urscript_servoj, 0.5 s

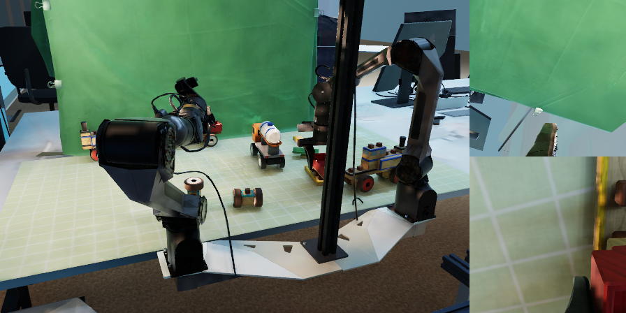R joints 28 90 -52 2 55 38, 235 -172 61, -1 1 -100, -20 -98 -1, 52. L joints -27 38 -15 -13 -28 -101, 248 197 293, 92 -37 14, 2 41 91, 72. Camera -689 424 499, 88 -31 -36, -33 -94 0
servoj([0.4813, 1.5772, -0.9147, 0.0326, 0.9653, 0.6577]) # right
rq_move(123) # right
servoj([-0.4744, 0.6712, -0.2686, -0.2190, -0.4868, -1.7686]) # left
rq_move(70) # left

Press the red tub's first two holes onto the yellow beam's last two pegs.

servoj([0.4774, 1.5886, -0.9082, 0.0259, 0.9477, 0.6577]) # right
rq_move(155) # right
servoj([-0.4761, 0.6650, -0.2738, -0.2364, -0.5112, -1.7700]) # left
rq_move(68) # left
